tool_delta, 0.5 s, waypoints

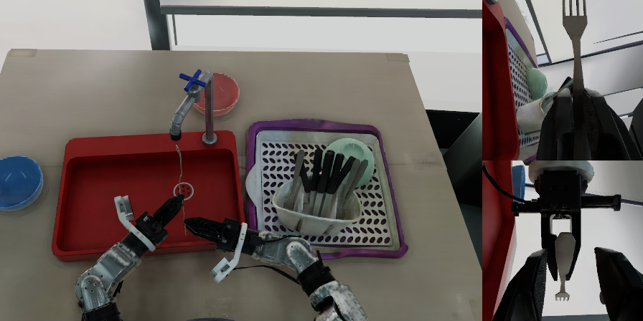R -58 747 315, -97 -12 23, 7 -98 -21, 38. L -83 740 364, 63 -11 77, 8 -98 -20, 9. Camera 885, 5 85 53, 100 -6 0

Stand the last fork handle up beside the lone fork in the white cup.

R499498515500499500501 L500500500500500500491
